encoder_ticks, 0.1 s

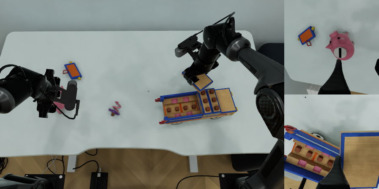R joints 15 114 -82 1 62 -23, 370 -196 170, -2 -1 -100, 61 -80 0, 63. L joints -10 84 -43 14 39 72, 280 286 188, 25 6 -97, -97 8 -24, 59. Camera -3 6 854, 40 -1 -92, 0 -100 1
2224,3344,1118,2060,2748,1791,63,1930,3009,1558,2211,2493,2862,59

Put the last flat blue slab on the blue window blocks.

2199,3263,1207,2058,2730,1898,22,1930,3009,1558,2211,2493,2862,59
